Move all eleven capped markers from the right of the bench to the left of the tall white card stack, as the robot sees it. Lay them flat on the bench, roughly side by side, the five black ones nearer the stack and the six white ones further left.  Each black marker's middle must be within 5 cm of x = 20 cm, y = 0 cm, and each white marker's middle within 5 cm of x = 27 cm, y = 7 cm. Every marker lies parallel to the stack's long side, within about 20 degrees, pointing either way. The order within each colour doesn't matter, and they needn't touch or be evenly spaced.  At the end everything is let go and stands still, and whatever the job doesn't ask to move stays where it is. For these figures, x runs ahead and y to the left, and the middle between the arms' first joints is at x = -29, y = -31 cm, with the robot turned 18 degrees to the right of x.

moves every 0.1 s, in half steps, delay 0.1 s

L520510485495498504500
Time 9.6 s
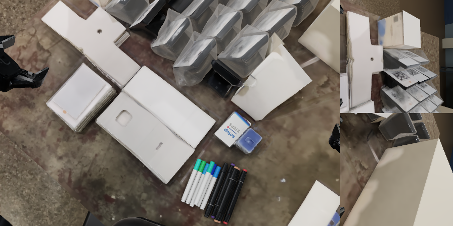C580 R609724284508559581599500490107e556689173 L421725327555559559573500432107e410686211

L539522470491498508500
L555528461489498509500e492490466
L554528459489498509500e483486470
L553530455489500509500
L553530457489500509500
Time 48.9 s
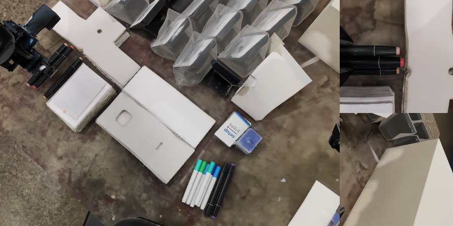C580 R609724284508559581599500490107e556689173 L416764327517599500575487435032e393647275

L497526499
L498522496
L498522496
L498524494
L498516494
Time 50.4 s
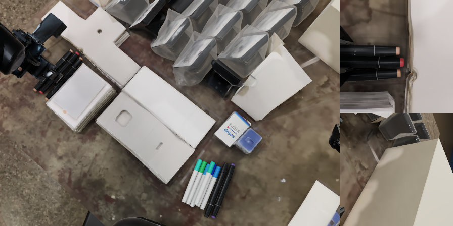C580 R609724284508559581599500490107e556689173 L418772325517599500575487435032e397653275

hold
L497500499497500499514
L496500502497500499507
L497498503500500500505
L500496500
L500486500
L498478501
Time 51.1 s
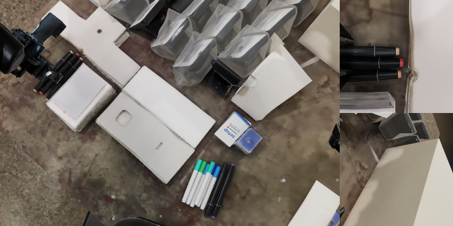C580 R609724284508559581599500490107e556689173 L417771325517599499575486435038e396652275

L499460503
L502448504
L501444506503500501500
L502448506503500503500
L503450503503500503500
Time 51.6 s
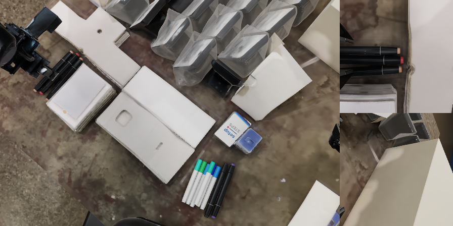C580 R609724284508559581599500490107e556689173 L417759325515599500575489435038e390645274

L503450503505500502500
L502470504
L502488504
hold
hold
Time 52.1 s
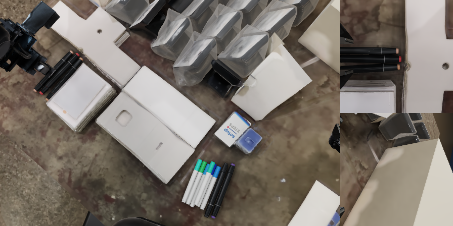C580 R609724284508559581599500490107e556689173 L417754325514599502575491435038e387642273

L522498486501500502500
L544498470503500501500
L557498460504502498500
L552500458504500500500
L552500460
L554500459503502501500
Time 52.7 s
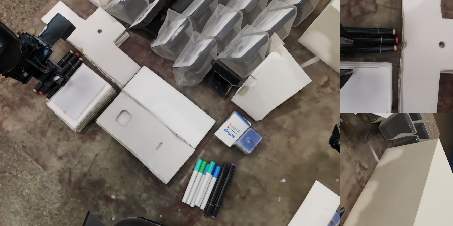C580 R609724284508559581599500490107e556689173 L429753317512599506576494435038e386643271

L555500461504502500505
L560500458504500498505
L556500458504500498500
L557500460504500498500
L556500458504500498500
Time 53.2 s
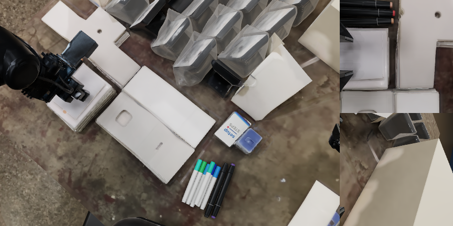C580 R609724284508559581599500490107e556689173 L442753308511599510576498435043e386645270

L558502457504500498500e509530490
L556504458e511532491
L557506456502498499500
L556506458
L558506457501498497500
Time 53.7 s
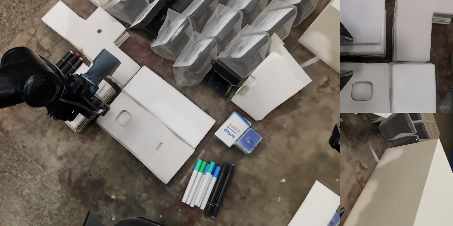C580 R609724284508559581599500490107e556689173 L456753299510598514577501436043e389652269

L556508458503496497500
L555512456503494497500
L555512452500494496500
L555512452
L554510455499496498500
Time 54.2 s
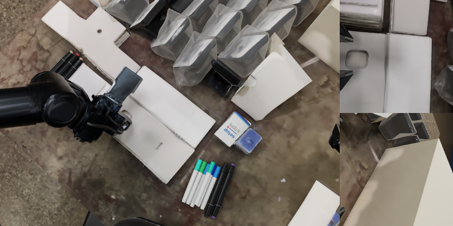C580 R609724284508559581599500490107e556689173 L469755290512598517580501440043e394659267

L555510456e527542482
L556508454501498497500e529542481
L557506456
L557504456
L555504456
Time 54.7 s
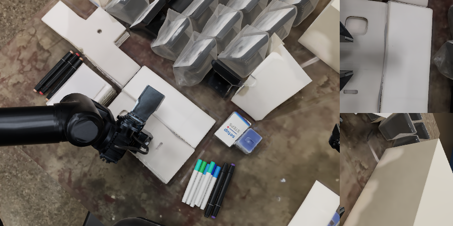C580 R609724284508559581599500490107e556689173 L483756280512597519581502442043e402668264

L555504456
L553504457
L554502455
L553502455
L555504456497498499500
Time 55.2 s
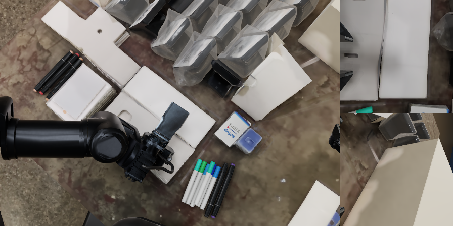C580 R609724284508559581599500490107e556689173 L496756270512597519581501442043e411675262

L553504457e543534475
L553504457496496500500e546532471
L553506457496496500500
L554506459496494502500
L553508457494492502500
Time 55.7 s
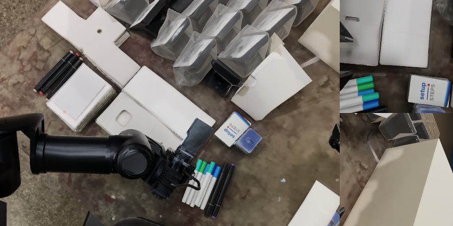C580 R609724284508559581599500490107e556689173 L511757260511598517584501445043e425683256

L554510455493490503500
L553510457493490503500
L553510455491490504500
L551512456491488504500
L549510461493490503500
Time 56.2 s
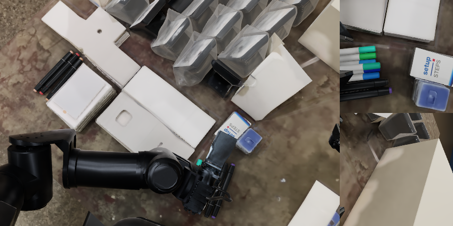C580 R609724284508559581599500490107e556689173 L523759251506599512588500453043e436686251

L542508466493492503500
L532508473494492502500
L517506484496494502500
L513504485e518494512
L516504487497496503500e520492515
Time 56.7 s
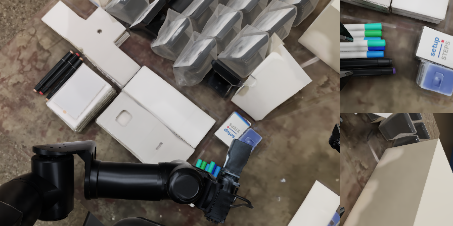C580 R609724284508559581599500490107e556689173 L530760245504600508591500458043e446687247

L518502490
L515502494500498500500
L510504493498496501500
L509504492
L511504491e513492514
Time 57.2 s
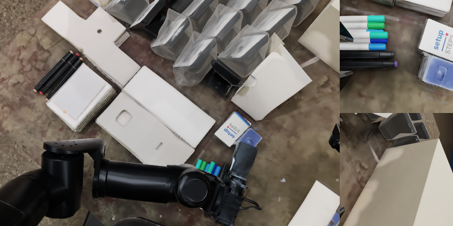C580 R609724284508559581599500490107e556689173 L533761243502600507592500460043e450686248

L509504492498498501500e514490518
L508502499
L504500500
hold
hold
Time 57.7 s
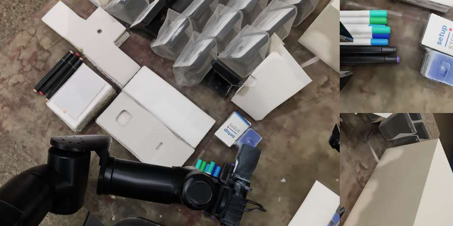C580 R609724284508559581599500490107e556689173 L535762242502600506592500461043e452685250

hold
L503516501498498501500
L503530503494498502500
L500530504494498502500
L500518504
L501516502
L503514501e510492513
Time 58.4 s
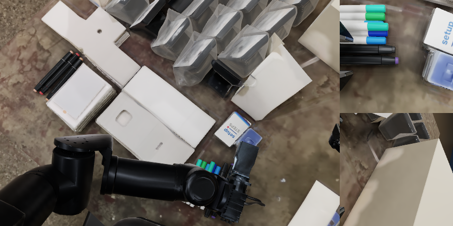C580 R609724284508559581599500490107e556689173 L535767242501600503593500462043e454685250

L500514500e509492516
L502512504
L503510501
L507508497
L507508497
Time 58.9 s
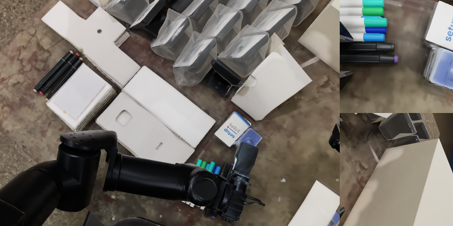C580 R609724284508559581599500490107e556689173 L536770242501600503592500462043e456684251

L506506498
L502504499
Le503496507
Le503496507
hold
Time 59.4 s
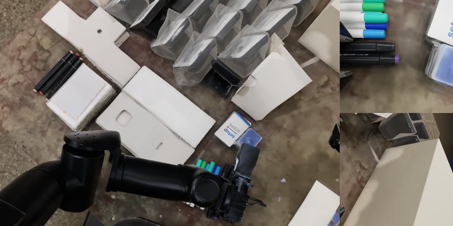C580 R609724284508559581599500490107e556689173 L536770242501600503592500462043e457684251

hold
L500506500
L500512500
L498508501500500500481
L499502498500500500481
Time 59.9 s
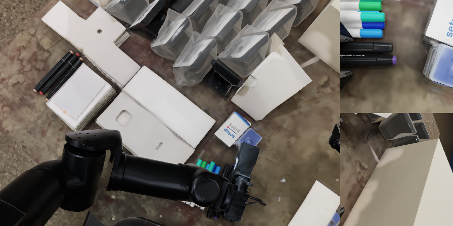C580 R609724284508559581599500490107e556689173 L537771242501600503593500462038e458683251

L499502498500500500487
L499502498500500500492
L499502498500500500492
L499502498500500500492
L499478498
L499454498
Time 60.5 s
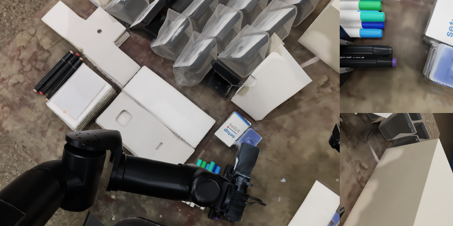C580 R609724284508559581599500490107e556689173 L536770242501600503593501462032e457683251

L502440499500500500468
L504440505
L504462505
L504486505e499494513
L502498504e500494511
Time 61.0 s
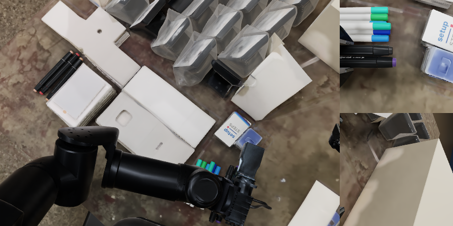C580 R609724284508559581599500490107e556689173 L536760241501600503593501462032e454683254

L502498506
L502498504
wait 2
L476494519504506498490
L452490536507512495490
L448494540509512496490
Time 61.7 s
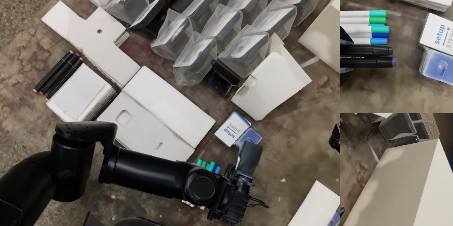C580 R609724284508559581599500490107e556689173 L531759246503600506591500458032e449682258

L449492539509512496490
L447488538509514496490
L448490540509510496490
L451490537508510494490
L445490539508512494490e441474534
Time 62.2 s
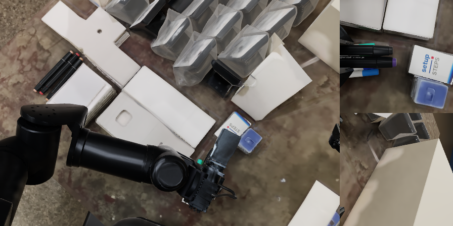C580 R609724284508559581599500490107e556689173 L518757255509599513586499449032e434678265

L449492538507512497490e448472531
L448494540507510497490
L445494539507508497490
L446496536506506499490
L448496536
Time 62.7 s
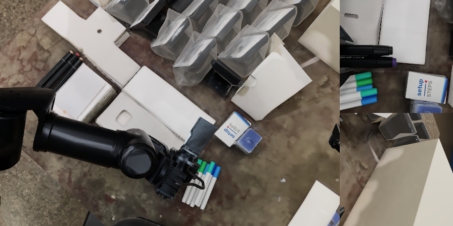C580 R609724284508559581599500490107e556689173 L506755264512598518582500443032e422673270

L444496542
L448498540502502499490
L449498539
L444498542
L448498542
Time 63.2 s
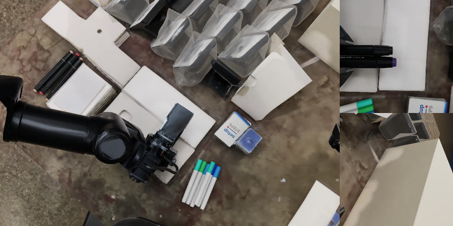C580 R609724284508559581599500490107e556689173 L493755273513598517581499442032e410666272

L448498542
L444498542
L446498541e462480493
L450494541e465480494
L445494539498502501490
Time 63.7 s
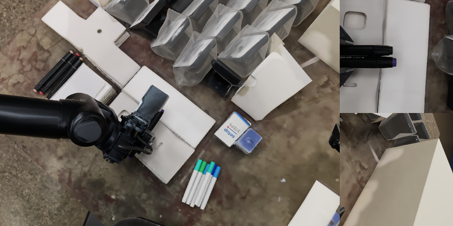C580 R609724284508559581599500490107e556689173 L481755282514598518581499442032e401659273

L447496538
L447490545501502502490
L443488544499504503490
L447488545500504504490
L449488544499504503490
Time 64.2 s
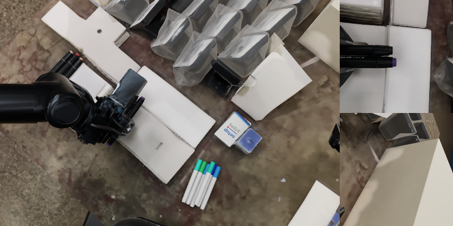C580 R609724284508559581599500490107e556689173 L467753291512598515579500439032e394652273

L446488545497504503490
L444488546500502504490
L449488544499502503490
L443492544497504503490
L446494545498502505490e489490496
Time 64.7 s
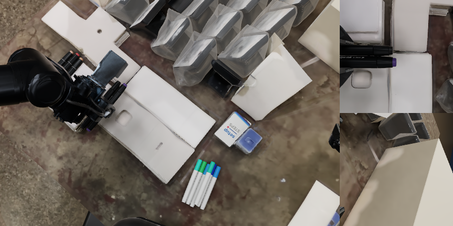C580 R609724284508559581599500490107e556689173 L454751300511599511576499435032e390646273

L447494545498500505490e492492497
L444498542495498504490
L444500537496498506490
L447496543498500505490
L443498544495500504490
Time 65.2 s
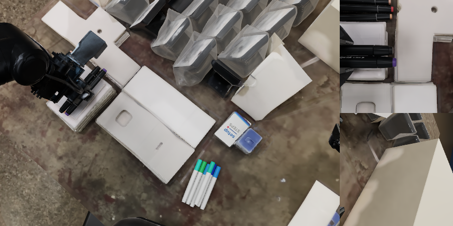C580 R609724284508559581599500490107e556689173 L442750310507599507576499435032e388643274

L444498542496498506490
L445502539496498506490
L444504542495500504490
L447504538
L451510539498498505490
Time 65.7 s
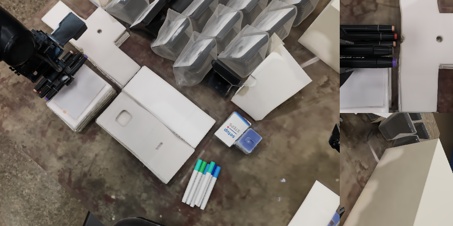C580 R609724284508559581599500490107e556689173 L428751320504600504576500435032e390642276

L448518540
L453516538
L455526537
L456536539
L459534531
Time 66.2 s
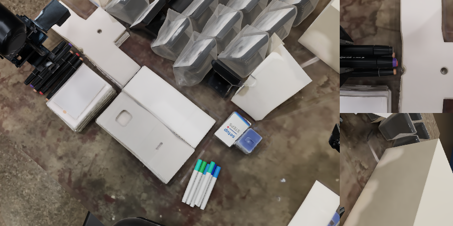C580 R609724284508559581599500490107e556689173 L416756330503600503576500435032e394644278

L470540522e528534503
L482548514e531540502
L491550504
L488540503
L490524502
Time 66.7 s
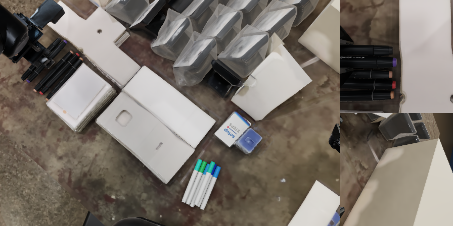C580 R609724284508559581599500490107e556689173 L412766334503600503576500435032e401651279

L495520498
L497520499
L498522496
L498516494
L499512494
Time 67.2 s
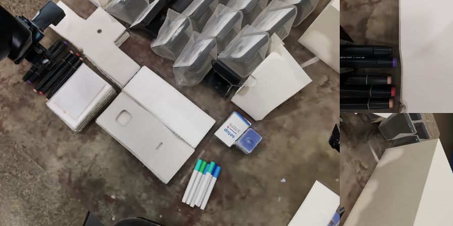C580 R609724284508559581599500490107e556689173 L411771334502600503576500435032e404654279

L500512496
L500510496
L504506494
L505504491
L505502491
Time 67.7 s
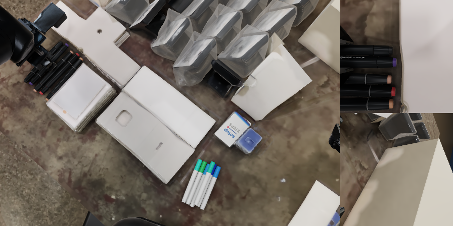C580 R609724284508559581599500490107e556689173 L413772334502600503576501435032e405655279

L499502494
L499500498
hold
hold
L497500499498500501514
L496500502498500501507
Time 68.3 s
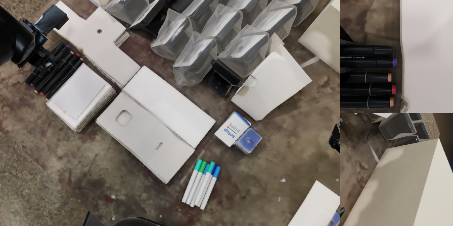C580 R609724284508559581599500490107e556689173 L413772333502600503576500435033e405655279

L497498503500500500505
L498496501
L498488501
L498478501
L499462503
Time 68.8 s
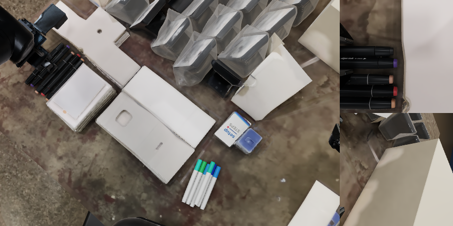C580 R609724284508559581599500490107e556689173 L412769333502600502576500435039e402652279

L502448504
L502444506
L502446506505500496500
L502450504505500496500
L496450502503500497500
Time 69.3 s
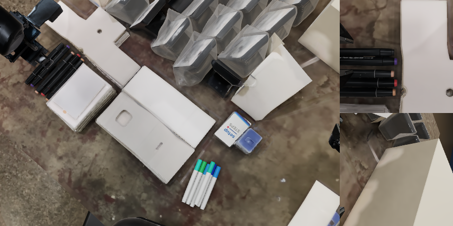C580 R609724284508559581599500490107e556689173 L412758333503600504577500436039e395646278

L502468504
L500488504
hold
hold
L523500483502500499500
L545498467
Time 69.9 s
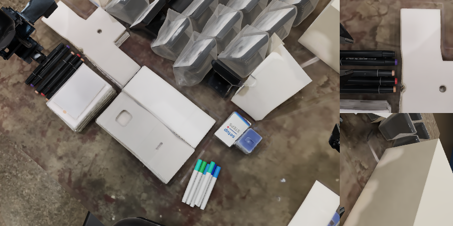C580 R609724284508559581599500490107e556689173 L413754333504600506577501436039e391643276

L554500455501502497500
L551500456503502497500
L550500454
L551500456503500497500
L552500458
